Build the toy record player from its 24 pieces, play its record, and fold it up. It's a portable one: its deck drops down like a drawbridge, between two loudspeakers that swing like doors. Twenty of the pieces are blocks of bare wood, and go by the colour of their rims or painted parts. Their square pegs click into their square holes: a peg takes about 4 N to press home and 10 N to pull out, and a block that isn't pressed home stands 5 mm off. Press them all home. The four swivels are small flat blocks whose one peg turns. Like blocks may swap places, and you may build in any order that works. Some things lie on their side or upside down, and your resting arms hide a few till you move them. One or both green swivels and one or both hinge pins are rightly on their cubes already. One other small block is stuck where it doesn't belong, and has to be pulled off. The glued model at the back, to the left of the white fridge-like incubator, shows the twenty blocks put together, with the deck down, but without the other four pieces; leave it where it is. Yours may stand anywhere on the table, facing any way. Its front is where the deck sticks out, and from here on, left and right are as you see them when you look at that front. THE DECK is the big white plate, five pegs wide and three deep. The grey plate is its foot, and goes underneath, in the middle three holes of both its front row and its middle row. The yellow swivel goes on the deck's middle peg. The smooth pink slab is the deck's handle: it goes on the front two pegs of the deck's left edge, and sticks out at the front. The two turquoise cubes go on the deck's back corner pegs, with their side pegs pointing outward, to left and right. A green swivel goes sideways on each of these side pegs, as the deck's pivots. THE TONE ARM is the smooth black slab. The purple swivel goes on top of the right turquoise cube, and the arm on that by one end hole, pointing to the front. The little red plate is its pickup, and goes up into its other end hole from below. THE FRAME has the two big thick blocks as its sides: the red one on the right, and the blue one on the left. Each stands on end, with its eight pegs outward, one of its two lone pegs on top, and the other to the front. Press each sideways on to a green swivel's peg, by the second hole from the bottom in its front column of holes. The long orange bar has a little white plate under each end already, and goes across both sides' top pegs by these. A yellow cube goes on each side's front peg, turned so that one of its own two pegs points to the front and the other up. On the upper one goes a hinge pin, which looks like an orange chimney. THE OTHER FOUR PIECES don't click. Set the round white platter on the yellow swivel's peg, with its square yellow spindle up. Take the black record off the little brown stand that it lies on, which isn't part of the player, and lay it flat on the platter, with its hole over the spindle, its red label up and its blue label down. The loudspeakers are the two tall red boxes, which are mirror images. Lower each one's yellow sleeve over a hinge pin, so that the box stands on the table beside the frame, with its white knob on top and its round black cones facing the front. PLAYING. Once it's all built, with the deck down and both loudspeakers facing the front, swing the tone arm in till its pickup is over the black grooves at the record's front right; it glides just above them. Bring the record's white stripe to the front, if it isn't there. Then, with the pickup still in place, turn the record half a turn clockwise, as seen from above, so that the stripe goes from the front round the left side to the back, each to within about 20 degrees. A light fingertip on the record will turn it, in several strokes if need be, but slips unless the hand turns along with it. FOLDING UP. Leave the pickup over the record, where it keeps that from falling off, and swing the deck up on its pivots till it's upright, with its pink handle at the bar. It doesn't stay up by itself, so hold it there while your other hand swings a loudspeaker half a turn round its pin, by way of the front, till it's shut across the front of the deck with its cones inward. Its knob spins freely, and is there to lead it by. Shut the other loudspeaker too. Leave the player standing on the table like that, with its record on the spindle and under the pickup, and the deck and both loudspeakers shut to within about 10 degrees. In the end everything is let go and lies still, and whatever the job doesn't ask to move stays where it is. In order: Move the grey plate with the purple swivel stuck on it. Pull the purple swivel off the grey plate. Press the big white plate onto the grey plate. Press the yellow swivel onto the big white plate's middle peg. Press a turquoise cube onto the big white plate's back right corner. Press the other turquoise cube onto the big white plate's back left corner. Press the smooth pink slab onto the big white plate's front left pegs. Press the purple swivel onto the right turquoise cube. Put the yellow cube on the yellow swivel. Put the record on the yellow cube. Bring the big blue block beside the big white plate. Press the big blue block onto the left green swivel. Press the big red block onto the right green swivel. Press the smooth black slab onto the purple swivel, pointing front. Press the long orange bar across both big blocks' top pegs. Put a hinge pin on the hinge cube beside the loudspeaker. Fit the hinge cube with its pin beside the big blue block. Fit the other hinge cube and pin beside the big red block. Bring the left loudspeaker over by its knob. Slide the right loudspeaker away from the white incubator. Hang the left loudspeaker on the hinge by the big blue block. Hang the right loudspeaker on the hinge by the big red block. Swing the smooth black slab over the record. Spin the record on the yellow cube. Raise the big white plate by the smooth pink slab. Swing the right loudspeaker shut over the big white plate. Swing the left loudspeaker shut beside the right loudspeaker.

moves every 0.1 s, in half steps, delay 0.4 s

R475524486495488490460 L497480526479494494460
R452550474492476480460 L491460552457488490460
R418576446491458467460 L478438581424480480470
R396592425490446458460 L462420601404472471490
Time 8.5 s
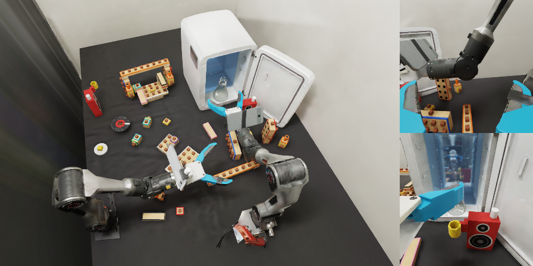C559 R531704428473502596596500527134 L532700344594497535535511407133

R386592404492436454460 L444430603390466463500
R386588389495432456472 L431448598384462463500
R391578374498428459488 L422468584384460461500
R395568363501428462500 L414480575385456459500
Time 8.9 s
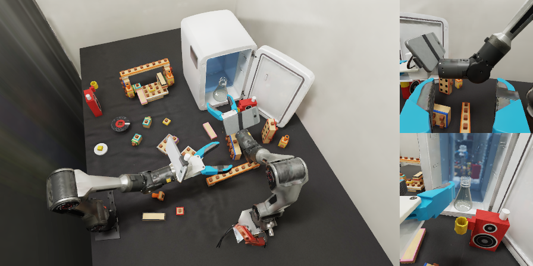C559 R518715420453513587586486549065 L528694356589506546546472415089

R406556352499426468500 L410490564388450456500
R412546341500426472500 L406498557391446455500
R423526341497430480500 L409506545398444453500
R450504394500454489500 L437500526428458465500
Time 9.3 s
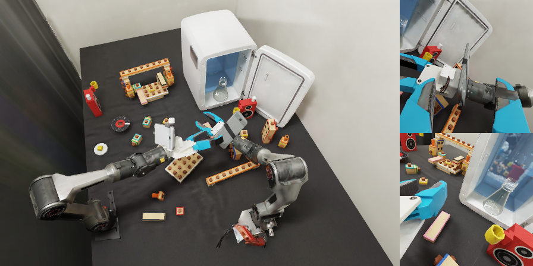C559 R502726402429526566559471575046 L517691370579522557552427455089

R457496398498458493500 L435506525430454463500
R462490402495462496500 L424514525427444462500
R463486392490462498500 L409524528412432454500
R469482405487470500500 L402540523409422451500
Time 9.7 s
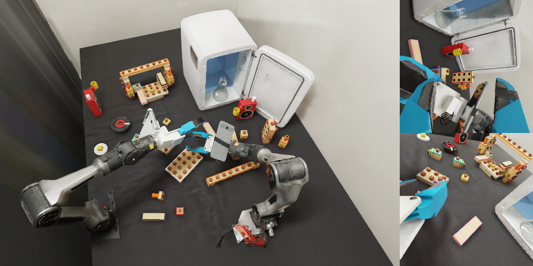C559 R491735379415538536524468592046 L502694378566541563538409519089

R476480423487476501500 L401550519413418453500
R483482453493486502500 L406562512415412453500
R489484477497492501500 L410572507417410454500
R495486492 L417590505422408458500
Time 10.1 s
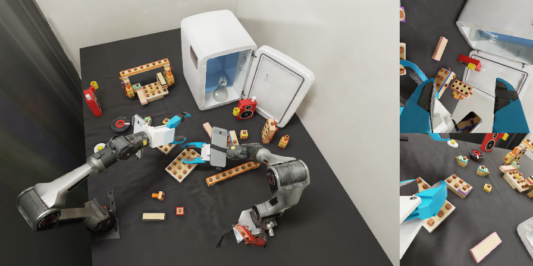C559 R486734363411542517506473596046 L488701383553557562508423564089

R494486498 L423610505423408461500
R494486498 L445622505435420467500
R494486498 L464628504446434473500
R496490499 L486614508464454482500
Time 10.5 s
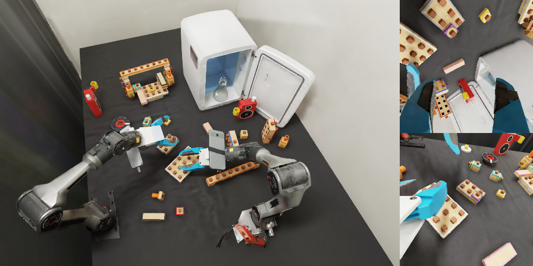C559 R485734358410543510501478597046 L473713385538574555456462581089

R498494499 L501596513480470486500
L511570517491484490500
L513552518496492492500
L512526513500496494500
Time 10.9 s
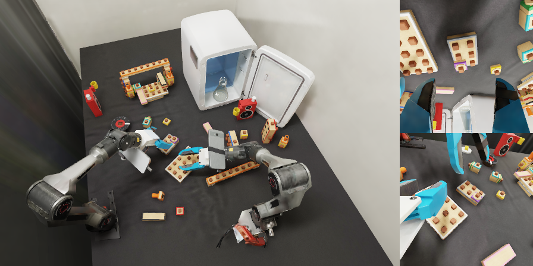C559 R485732358410542510500477597046 L464734385529586542424494564089

L509508510
L506498507
L505498504
L503498503
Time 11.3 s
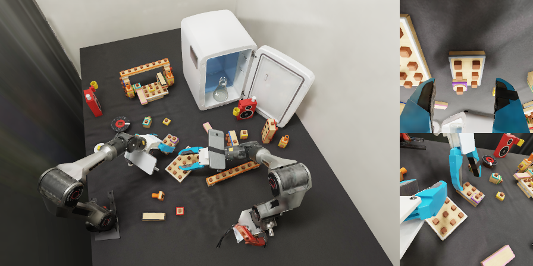C559 R484732358410542510500477597046 L466744387529587540420500560089

hold
hold
hold
hold
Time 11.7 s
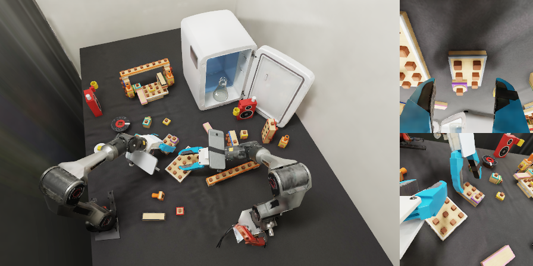C559 R484732358410542510500477597046 L466744387530586541420500559089

hold
hold
L502514501
L505526504
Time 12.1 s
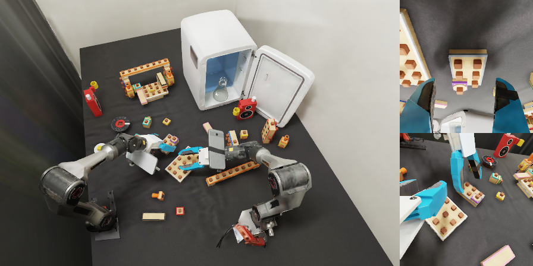C559 R484732358410542510500477597046 L467744387530586541419500559089

L507534505
L508532507
L505526508
L506524507
L507518505
L505516504
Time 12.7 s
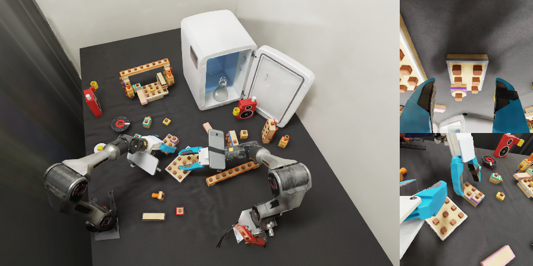C559 R484732358410542510500477597046 L467750388530586541419500559089

L504508501
L504504501
hold
hold
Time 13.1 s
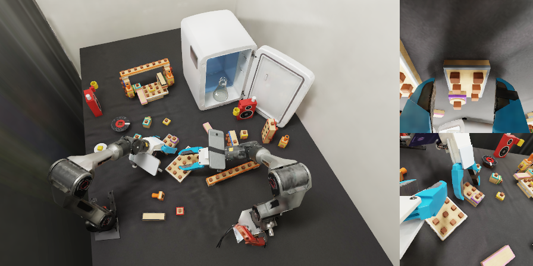C559 R484732358410542510500477597046 L467753389530586541419500558089

hold
hold
hold
hold
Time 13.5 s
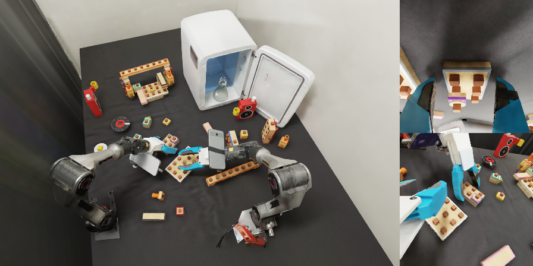C559 R484732358410542510500477597046 L467753390530586541419500559089

hold
L503498499500500500460
L503498499500500500460
L503498499500500500460
L500500500499500502460
L500500500499500502460
L500498500500500500460
hold
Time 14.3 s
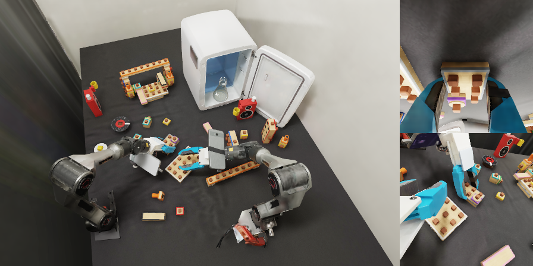C559 R484732358410542510500477597046 L468753389530586541419500559061

hold
hold
hold
R500500500500500500494 L494464500499500502490
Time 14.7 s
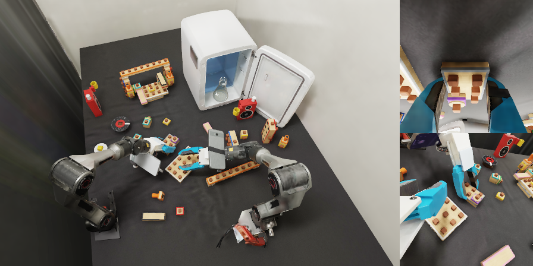C559 R484732358410542510500477597046 L468753389529586541419500559061

R500500500499502502494 L490430498
L452436480493524514490
L418454467488546526490
R484498509492498504500 L411486441485572524490
R466498517485496507500 L424504423482584515490
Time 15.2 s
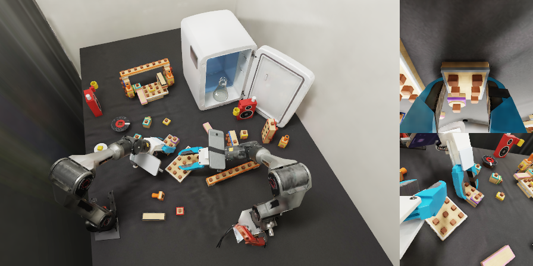C559 R484732358410542510500477597041 L468751388529588538419501559061

R446500529475492510500 L453500420488588498490
R434504533468492512500 L475490424495588485490
R433512531468492512500 L493492440505580476490
R435520525471494510500 L503496452509570471490
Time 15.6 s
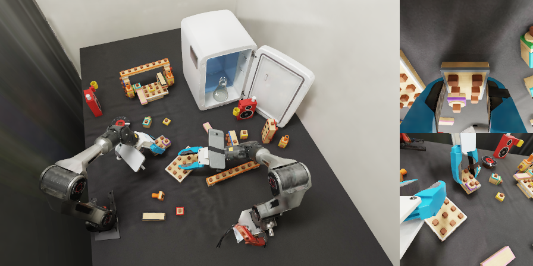C559 R483731359409540508499478598041 L454746381528594521442499581061

R445530516480496508500 L507522469509548476490
R452536510485498505500 L508546479506528483490
R464534506492498504500 L507552486502512490490
R473528505 L505546493
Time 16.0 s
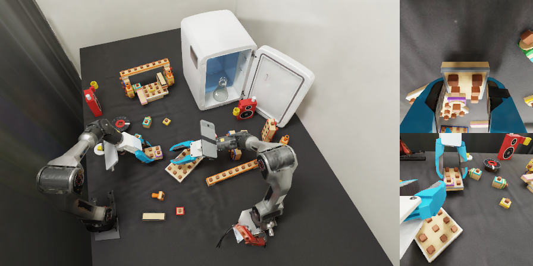C559 R471733364406535497495495600041 L450745371545589506486501599061

R485516505 L503526497
R492510504 L502514494
R495506502 L503506493
R497504503 L501506492
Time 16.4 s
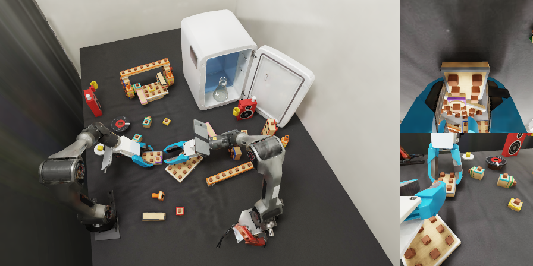C559 R466738365406533494494500600041 L450752370550586503496498600061

R497504503 L501506492
R497504501 L501504492
R497504501 L503504493
L502502494
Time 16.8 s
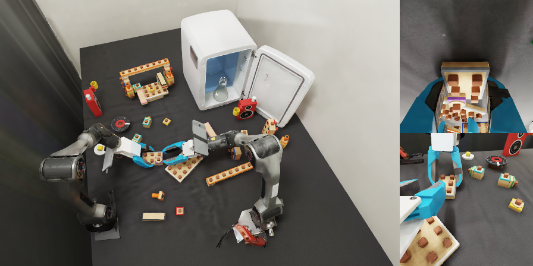C559 R466739365406533495494500600041 L451753370550586504496498600061

hold
hold
hold
hold
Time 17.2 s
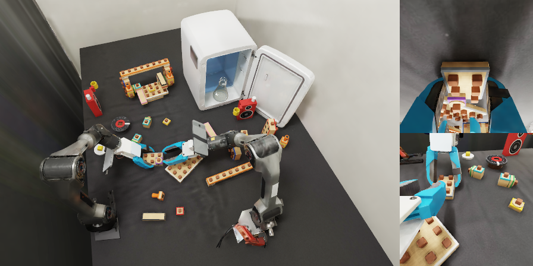C559 R465739365406533495494500600041 L451753369551586503495499600061

R490512498
R480526497
R474532495
R475534497
R480530501501502496500
R485526505
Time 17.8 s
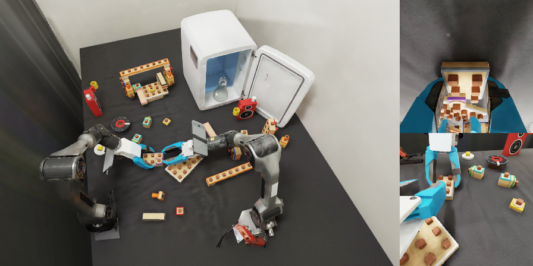C559 R464741365406533494494500600041 L451753369551586503495500600061

R493518506
R500512506
R502508505
R502508505
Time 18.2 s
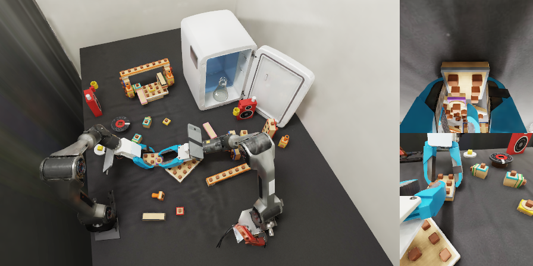C559 R460745363406532493493500600041 L451753369551586503495500600061

R502508505
R504508506
R502506505
R503504503
R501502503
hold
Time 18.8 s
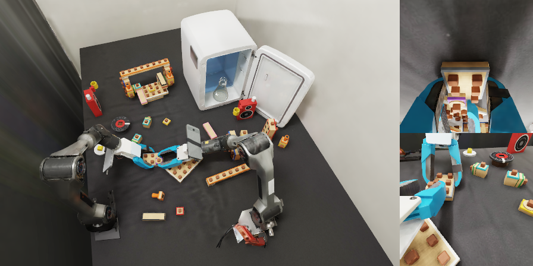C559 R459746364406533494494500600041 L451753369551586503495500600061

R502500501500500500460
R502500501500500500460
R501500498500500500472
R499500497500500500472
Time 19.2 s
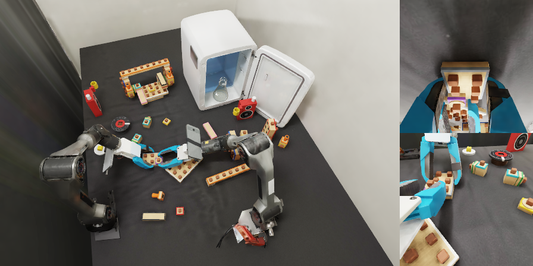C559 R460746364406534494494500600041 L451753369551586503495500600061

R501500498500500500472
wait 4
L485520494499502508490
R500500500 L470540484497506514490
R490458498500498513490 L461550483497506518490
R479418494500496523490 L454560481497508520490
R474394488500494530490 L448566479495510524490
R470370484499492536490 L443574476497510526490
R468352484500492540490 L439578475496510528490
R466336483501492543490 L436580476498512529490
R465328485500492545490 L436580476498512529490
R466320489502494546490 L436578478498512527490
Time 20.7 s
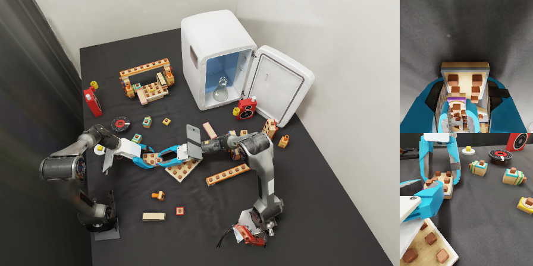C559 R460746364406534495494500600029 L451753369551586503495500600061

R465310491503494548490 L437576479498510527490
R464300493505494549490 L437576479498510527490
R463292495505494551490 L437576479498510527490
R463284497506494553490 L437576479498510527490
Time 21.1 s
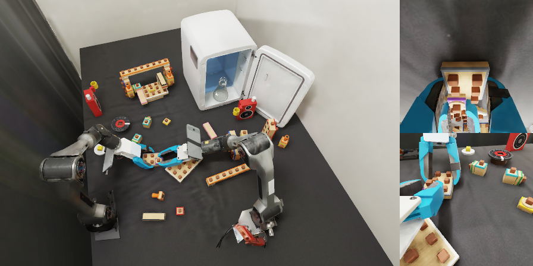C559 R460746364406534495495500600029 L451753369550586503496500600061

R465288497508492554490 L437576479498510527490
R500500500500500500490 L500500500500500500490
R500500500500500500490 L500500500500500500490
R504514501 L488516493
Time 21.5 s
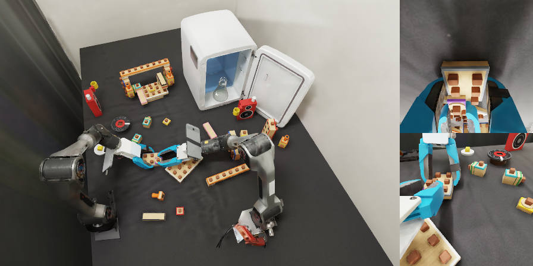C559 R456730365403522496495498600029 L450753369550587503495499600061

R497472497502498507490 L484518496
R506536500501500492490 L492514493499502502490
R518606504499502474490 L498512489498504499490
R520618503498502471490 L498512489
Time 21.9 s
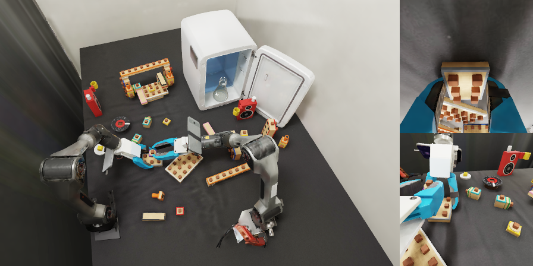C559 R456727365402519496496498600029 L450753369550587503495499600061

R520606499497502473490 L495514490
R515574493498498482490 L495514490
R511552493500498489490 L495514490
R508548490499496491490 L495514490
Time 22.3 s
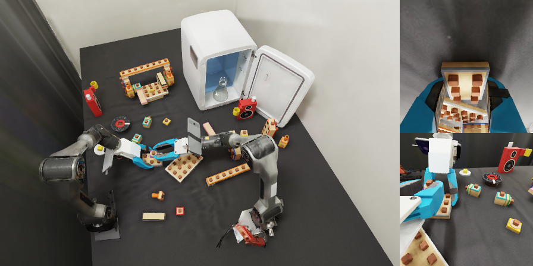C559 R457736366404527498497498600029 L450753369550586503495499600061

R510554491498496489490 L495514492
R512562492497498486490 L495512492
R514570492497498484490 L495512492
R515574493498498482490 L495512492
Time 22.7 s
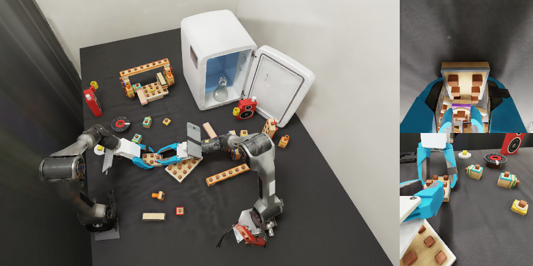C559 R459743366405532498497498600029 L450753369551586503495499600061

R518578492497498480490 L495512492
R518576492497500480490 L495512492
R517574494497500480490 L495512492
R517574494497500480490 L495512492
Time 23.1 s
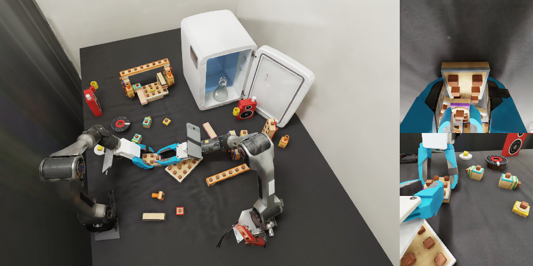C559 R458743366405531497496498600029 L450753369551586503495499600061

R518574492497500480490 L495512492
R519574494497500480490 L495512492
R519574494497500480490 L495512492
R519570494497500480490 L495512492
R519570494497500480490 L495512492
R519570494497500480490 L495512492
R519570494497500480490 L495512492
R521570495497500480490 L495512492
R521570495497500480490 L495512492
R521570495497500480490 L495512492
R521570495497500480490 L495512492
R521570495497500480490 L495512492
R521570495497500480490 L495512492
R500500500500500500490 L500500500500500500490
hold
R503506499
R503510499
R503510499 L498502499500500500527
R503510499 L498502499500500500527
R503510499 L500502500500500500522
R503510499
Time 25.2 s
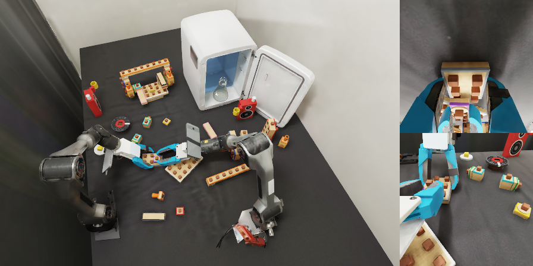C559 R458743366405531496495498600029 L450753369551586503495499600063

R503510499
R503508499
R503508499
R503508499
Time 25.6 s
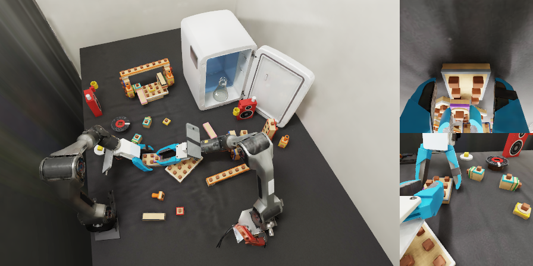C559 R458743366405531496495498600029 L450754369551586503495500600086

R502508501
R502506501
R502506501
R502506501
R502506501
R502504501
R500504500
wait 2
R502470501 L500498500500500500533
R501438503 L500498500500500500533
R511414540500520504490 L500498500500500500520
R517392581504538512490 L502496501
R531394618503554520490 L494460500
R542398644505566527490 L486426497497498501500
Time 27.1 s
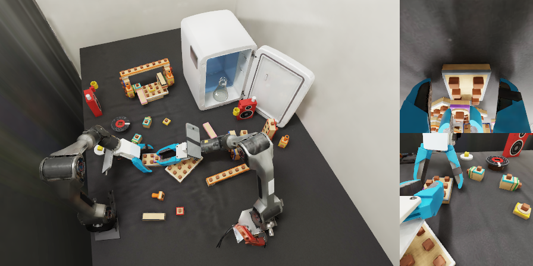C559 R459743365406533496495499600029 L450754368551586502496500600117

R563422652504570525490 L509420493482486513500
R580442647505570521490 L534432489469472527500
R588460631506562517490 L559458490463458535500
R588470618507558515490 L571474492468448539500
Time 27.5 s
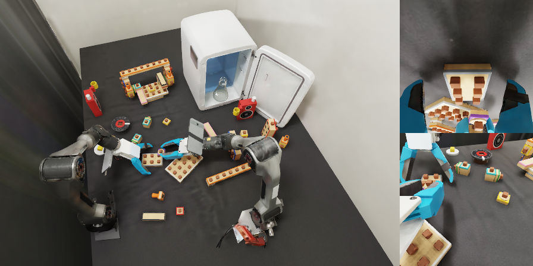C559 R464740379409536518519499598029 L450751368550586502497500600119

R573480596508546514490 L579482500480442537500
R559492577508538514490 L586486504489438536500
R535496556510524514490 L595484503500436530500
R512490543513514516490 L601482504508434524500
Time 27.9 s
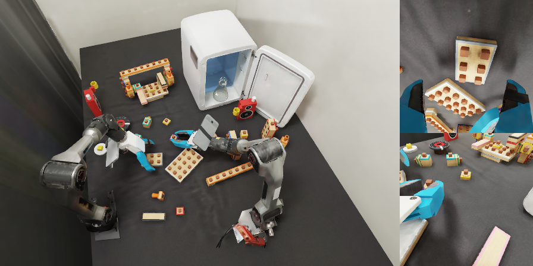C559 R479745397420538547551500586029 L458742367535594494479514597119

R506488534512510513490 L600484501512440513500
R508492529508508512490 L598486500515444506500
R512492526505508508490 L581502500515456501500
R513490522504508506490 L569516504513466499500
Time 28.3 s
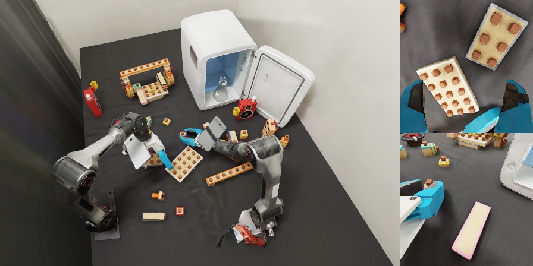C559 R485750403426537557561500579029 L473741366517599500447509585119

R514492520503508503490 L543522512510478497500
R514492520503508503490 L524522515508488496500
R514492520501508503490 L511512515506494496500
R516492521501508503490 L505506510
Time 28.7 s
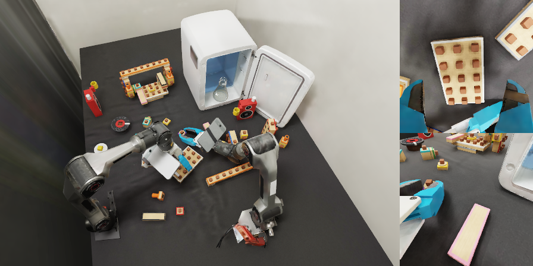C559 R484750404425533558561500579029 L487742363510599509427501569119

R515492518501508503490 L504500508
R513492518501508503490 L504498508
R511492515501506503490 L504498508
R507494509 L504498508
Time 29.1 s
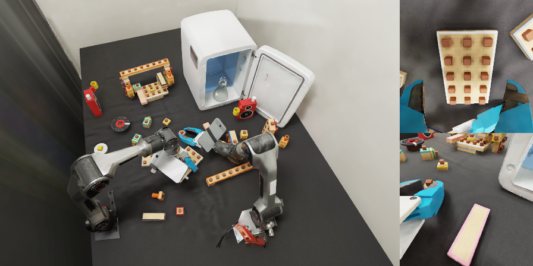C559 R484750405425532558561500579029 L489745364511599512425500566119

R503494503 L502498505
R500494500
R498494499
R498494499
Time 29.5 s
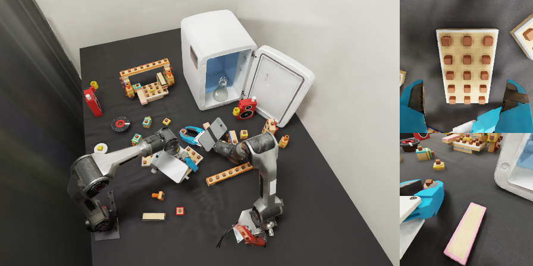C559 R486750407427532560564500577029 L490745365511599513424500565119

R498494499
R498494499
R498494499
R498496499
R498496499
R498496499
R496496499
R496496499
R498498499500500500527
R501498498500500500527
R501498498500498500522
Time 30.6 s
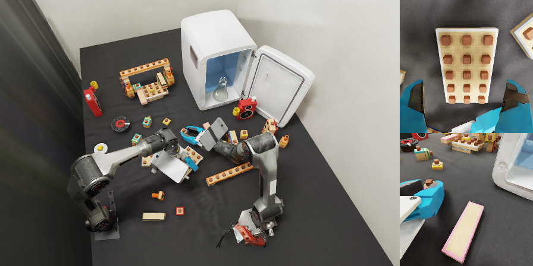C559 R486750407427532561564500577029 L490745365511599513424500565119

R497494501502498501505
R496494500
R494494498
R493494497
R493494497
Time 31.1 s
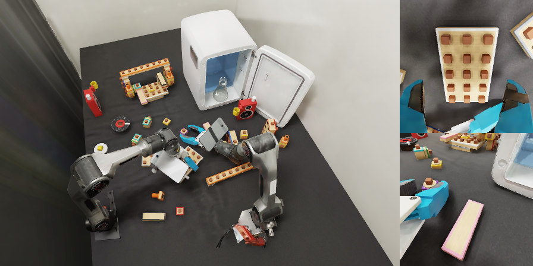C559 R487751407428533561565500576054 L490745365512598513424500565119

R494494500
R494494500
R494494500
R494494500
R496494500
R496494500
R496496500
R497496501
R497496501
R499496502
